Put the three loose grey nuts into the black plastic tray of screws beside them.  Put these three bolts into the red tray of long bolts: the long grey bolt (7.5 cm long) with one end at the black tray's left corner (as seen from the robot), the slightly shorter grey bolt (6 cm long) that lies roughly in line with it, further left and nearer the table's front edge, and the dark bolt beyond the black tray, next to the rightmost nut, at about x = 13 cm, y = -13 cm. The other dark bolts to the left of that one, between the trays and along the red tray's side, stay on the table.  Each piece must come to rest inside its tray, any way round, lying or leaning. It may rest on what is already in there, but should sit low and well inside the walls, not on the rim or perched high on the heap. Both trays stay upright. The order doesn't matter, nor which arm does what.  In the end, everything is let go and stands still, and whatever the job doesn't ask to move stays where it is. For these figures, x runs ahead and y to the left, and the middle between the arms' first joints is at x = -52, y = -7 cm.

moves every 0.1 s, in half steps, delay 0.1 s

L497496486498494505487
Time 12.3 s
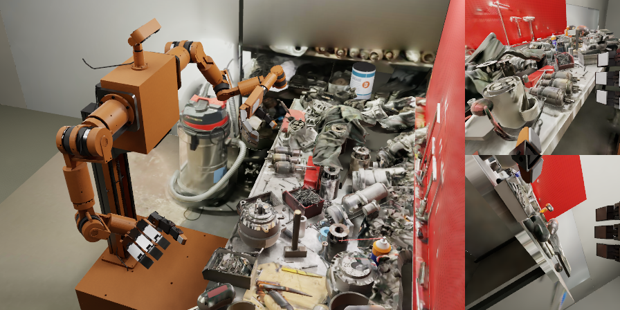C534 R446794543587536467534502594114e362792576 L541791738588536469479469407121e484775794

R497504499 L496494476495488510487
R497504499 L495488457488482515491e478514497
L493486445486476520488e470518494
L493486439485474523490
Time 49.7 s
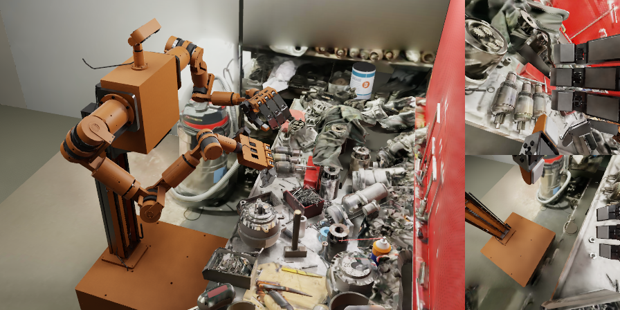C534 R503780655429561535453422542108e425774585 L540774706541590486580457458022e453782803

R575464456489488487496
R577466455489488487494
R571466461491488488500
R569468462491490488500
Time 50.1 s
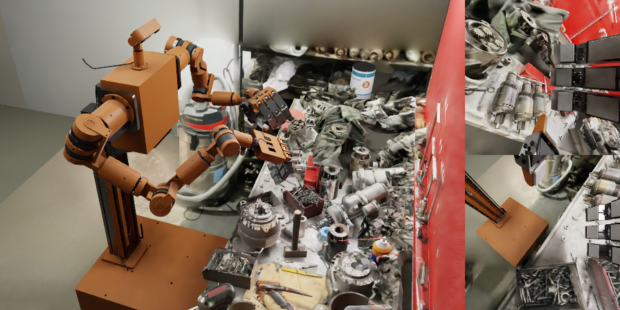C534 R519773646432570521442431544098e437764577 L540774706541590486580457458022e453782803

R543480478494494494517
R518488491499498498517
R506494498
Re499502509
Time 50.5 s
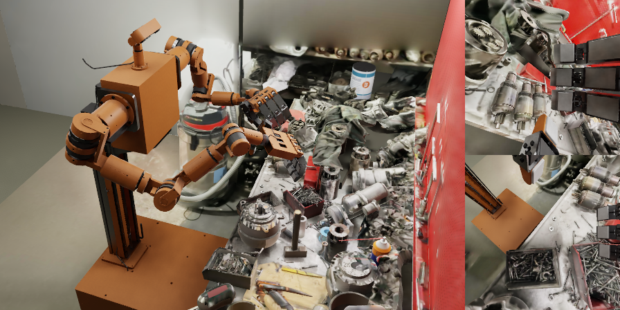C534 R527770642435574517438435544114e441758575 L540774706541590486580457458022e453782803

hold
hold
hold
hold
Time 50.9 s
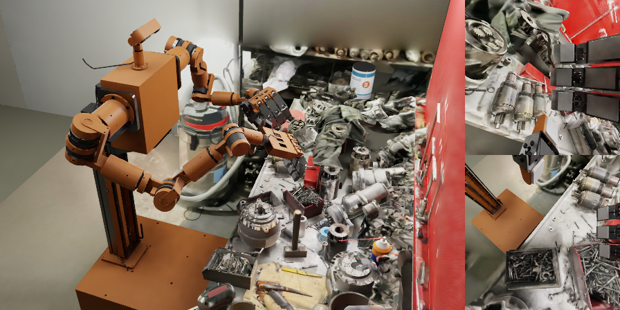C534 R527769642435574517437435544114e441758576 L540774706541590486580457458022e453782803

R500496489501508502500
R499492481500516506500
R500488470502524510492
R500486460505532513492
R503486454503534514496
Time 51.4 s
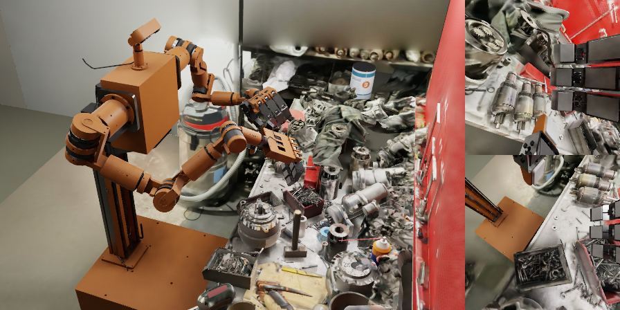C534 R526768637433569528449430550106e441758575 L540774706541590486580457458022e453782803

R506486453502532512500e503494508
R508486452502532512500e503494509
R510488452505532513500
R506498451504528511500
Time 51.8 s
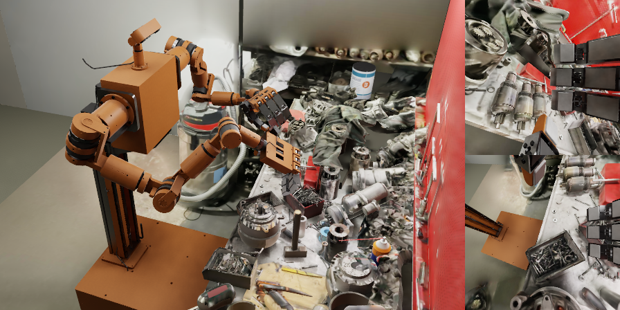C534 R528765627436561547470425558100e442756575 L540774706541590486580457458022e453782803

R504502454502524510500
R501514457501518508507
R499522462501512504507
R497524469501508502509
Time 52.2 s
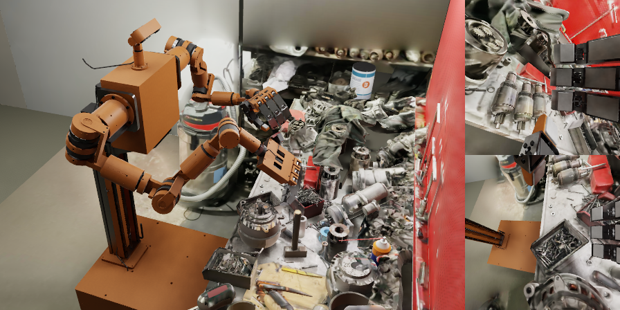C534 R529766618441557557484422561106e442756573 L540774706541590486580457458022e453782803

R494524479501504502509e485520505
R496514489e491512510
R499504496
hold
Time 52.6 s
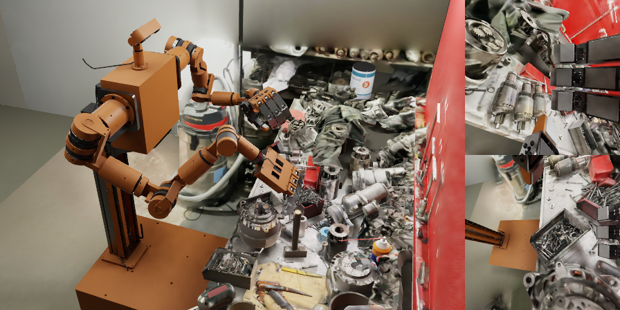C534 R528770613442556559488422561114e440760573 L540774706541590486580457458022e453782803

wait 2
R502518499502502499500
R504536499
R504548499504504499500
R504558499504506499500
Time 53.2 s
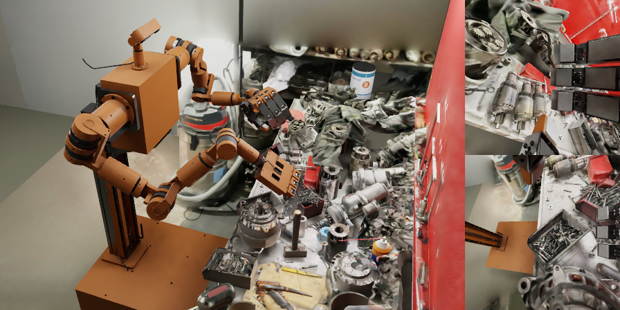C534 R529774614443555561487421560114e437762573 L540774706541590486580457458022e453782803

R501552497
R501538497502502499500
R500530500
R500528500
